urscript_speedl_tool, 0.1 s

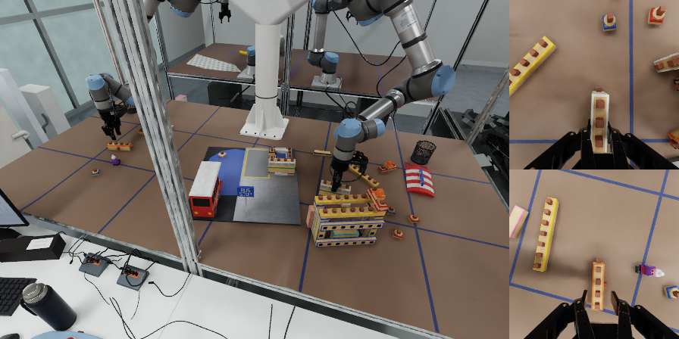R -762 755 1241, 1 100 0, -7 0 -100, 53. L 355 790 861, 0 100 0, -34 0 -94, 32. Camera 842, 0 62 78, 100 0 0

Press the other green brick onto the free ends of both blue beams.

speedl(in_tool([0.000, 0.000, 0.000, 0.00, 0.00, 0.00]), a=5) # right
rq_move(99) # right
speedl(in_tool([0.000, 0.000, 0.000, 0.00, 0.00, 0.00]), a=5) # left
rq_move(255) # left
